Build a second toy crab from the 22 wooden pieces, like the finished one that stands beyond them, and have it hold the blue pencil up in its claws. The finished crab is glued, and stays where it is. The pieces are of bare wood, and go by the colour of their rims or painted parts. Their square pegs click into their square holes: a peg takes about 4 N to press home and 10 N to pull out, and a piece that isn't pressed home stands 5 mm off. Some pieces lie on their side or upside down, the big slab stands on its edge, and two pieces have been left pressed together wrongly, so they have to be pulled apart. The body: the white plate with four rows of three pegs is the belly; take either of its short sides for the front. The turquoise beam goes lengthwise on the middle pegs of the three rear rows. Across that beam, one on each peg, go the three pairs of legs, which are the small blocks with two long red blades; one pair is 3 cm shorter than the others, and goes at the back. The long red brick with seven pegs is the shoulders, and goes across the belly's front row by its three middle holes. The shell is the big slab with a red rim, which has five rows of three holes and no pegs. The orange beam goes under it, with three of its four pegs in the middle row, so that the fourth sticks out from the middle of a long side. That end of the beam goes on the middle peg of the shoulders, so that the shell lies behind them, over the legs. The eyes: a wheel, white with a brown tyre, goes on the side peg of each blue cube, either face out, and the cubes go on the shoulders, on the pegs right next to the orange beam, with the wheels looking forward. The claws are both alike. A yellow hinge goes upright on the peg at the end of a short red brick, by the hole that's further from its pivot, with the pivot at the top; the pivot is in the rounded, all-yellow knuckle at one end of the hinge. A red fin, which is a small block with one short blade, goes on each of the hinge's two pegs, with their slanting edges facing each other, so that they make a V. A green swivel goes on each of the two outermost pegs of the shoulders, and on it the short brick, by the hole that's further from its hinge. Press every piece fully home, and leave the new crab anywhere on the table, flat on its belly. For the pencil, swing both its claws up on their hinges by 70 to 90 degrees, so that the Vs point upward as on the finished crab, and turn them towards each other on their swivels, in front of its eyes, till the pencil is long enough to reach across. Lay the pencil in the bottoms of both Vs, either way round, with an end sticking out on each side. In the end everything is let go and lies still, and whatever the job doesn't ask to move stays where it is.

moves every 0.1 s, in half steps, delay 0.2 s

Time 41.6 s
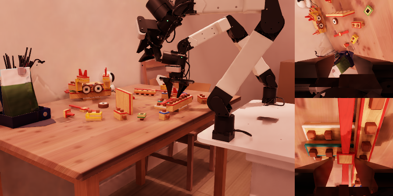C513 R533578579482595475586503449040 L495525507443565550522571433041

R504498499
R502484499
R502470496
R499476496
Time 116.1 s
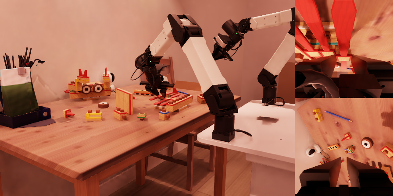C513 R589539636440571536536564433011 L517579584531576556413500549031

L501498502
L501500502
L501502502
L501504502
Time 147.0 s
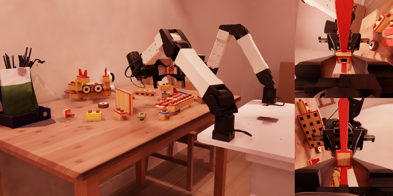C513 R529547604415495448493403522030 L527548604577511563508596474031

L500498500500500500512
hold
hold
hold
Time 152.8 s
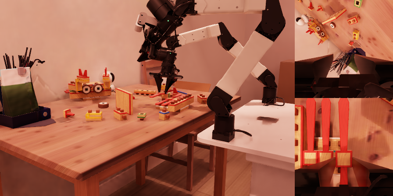C513 R516571582480592466413499549031 L495525506443564551491557418047

hold
hold
hold
hold
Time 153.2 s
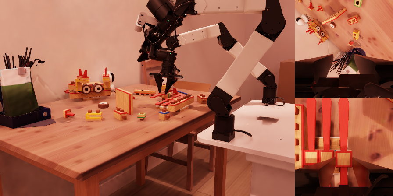C513 R517571582481592467413500549031 L495525506443564551491557418047

R502504499
R503508498
R503510498
R499504498
R497498500
R499498498
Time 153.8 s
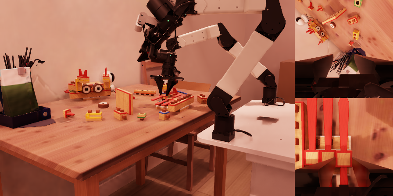C513 R517574581483593467413502549031 L495525506443564551491557418047

hold
R497496500
R497496500
R497498500
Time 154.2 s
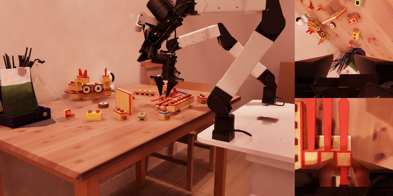C513 R518574581483593467413501549031 L495525506443564551491557418047

R497500500
R497502500
R497504500
R499504498
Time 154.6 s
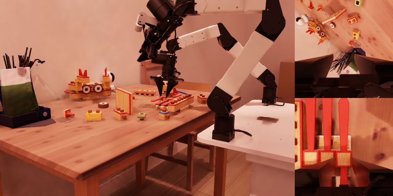C513 R518575581483593467413501549031 L495525506443564551491557418047

hold
hold
hold
hold
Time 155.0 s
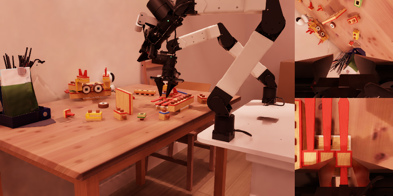C513 R518575581482593467413501549031 L495525506443564551491557418047

R500498500
R500496500
R500496500500500500514
R500496500500500500509
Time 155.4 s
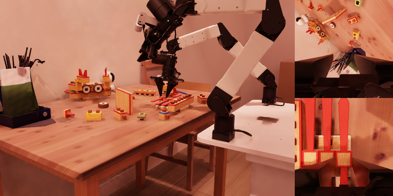C513 R518575581482593467413501549031 L495525506443564551491557418047

R500496500500500500505
R503498498
R503498498
hold
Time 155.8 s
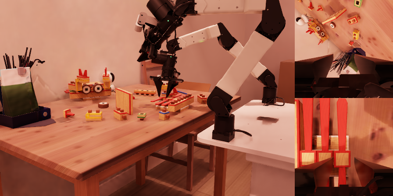C513 R517575582481593468413499549039 L495525506443564551491557418047

R495484496
R491472491
R496480491
R502494496
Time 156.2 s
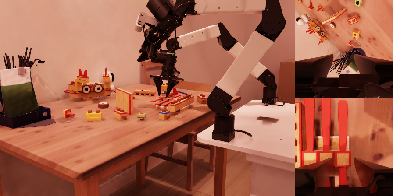C513 R516573581481593467413500549039 L495525506443564551491557418047

R501500502502500499471
R500502503500500500471
R500502503500500500484
hold
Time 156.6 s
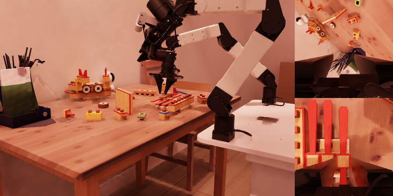C513 R516571580482593467413500549020 L495525506443564551491557418047

hold
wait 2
R500508503
R498514501
R500514500
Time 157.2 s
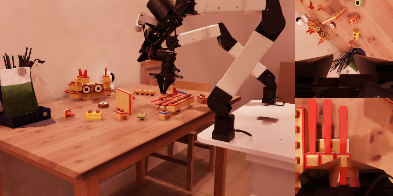C513 R516571580482593467413500549011 L495525506443564551491557418047

R501514502502500499500
R501512502
R502512503502500496500
R504516502
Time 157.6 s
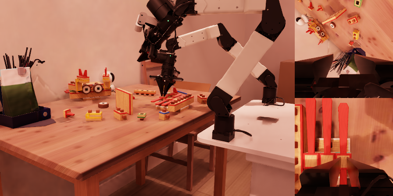C513 R517574580482593467413501549011 L495525506443564551491557418047

R507520503
R508522504504500495500
R508522504503500493500
R508518504504500495500
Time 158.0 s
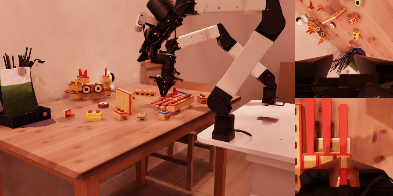C513 R517575580483593467413501549011 L495525506443564551491557418047

R508518504504500495500
R508518504504500495500
R508518504504500495500
R508518504504500495500
R508518504504500495500
R508516504504500495500
R508516504504500495500
R508516504504500495500
R508516504504502495500
R508516504504500495500
R508516504504500495500
R508516504504500495500
R505508504503500498500
R501502502502500499500
R498496501501500502500
R497490500501500504500
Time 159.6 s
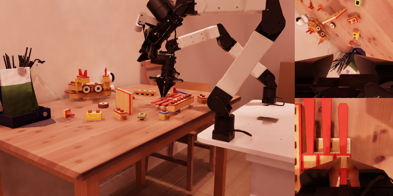C513 R517575580483593467413501549010 L495525506443564551491557418047

R496464505501498504500
R495440511504496505500
R493446527507484513500
R494468539513474518500
R491478549516468523540
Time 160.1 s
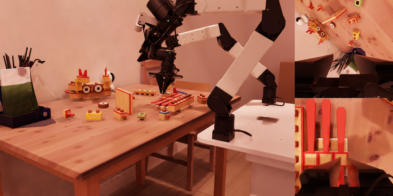C513 R516570581481593467412499547010 L495525506443564551491557418047

R485478548517466527540
R481480548519466526529
R480482551519466526510
R482482550522466526500
